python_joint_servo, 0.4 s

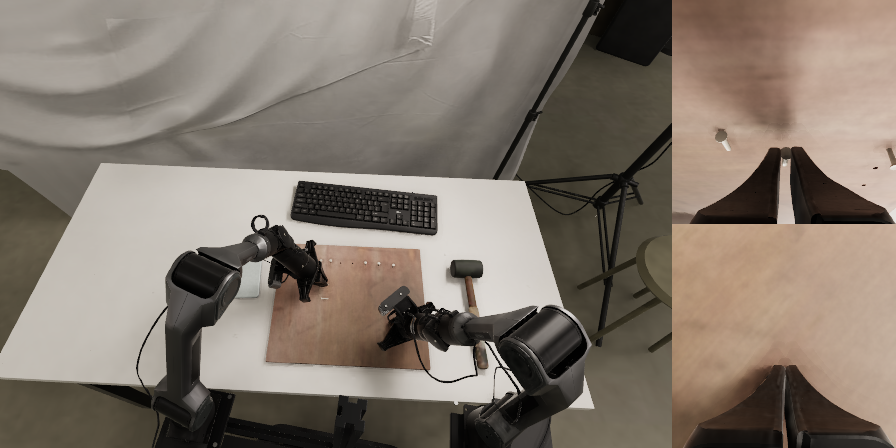R joints 44 97 -23 -11 -6 7, 227 -126 21, 35 29 -89, 65 -76 1, 0. L joints -16 117 -66 -47 42 -75, 326 63 36, 0 -48 -88, 100 -2 1, 6. Camera -104 15 946, 56 2 -83, 5 -100 1
right.servo_j([0.761, 1.698, -0.405, -0.185, -0.103, 0.114])
right.gripper.move(0.000)
left.servo_j([-0.277, 2.044, -1.146, -0.829, 0.740, -1.307])
left.gripper.move(0.006)

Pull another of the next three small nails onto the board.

right.servo_j([0.763, 1.725, -0.377, -0.215, -0.060, 0.145])
left.servo_j([-0.285, 2.072, -1.132, -0.846, 0.724, -1.300])
left.gripper.move(0.000)
